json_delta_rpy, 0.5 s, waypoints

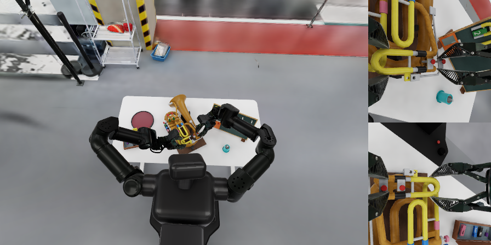R 419 -74 179, -26 46 -85, 86 50 0, 21. L 367 25 148, 36 -62 -70, -87 -50 0, 45. Camera -147 -10 1415, 47 3 -88, 5 -100 -1

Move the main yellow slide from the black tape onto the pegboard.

{"right": {"rotation": {"roll": -0.1, "pitch": 0.0, "yaw": -0.1}, "grip": 0.09}, "left": {"position": {"x": -9.1, "y": 14.9, "z": -1.3}, "rotation": {"roll": 0.3, "pitch": 0.3, "yaw": 0.1}, "grip": 0.34}}
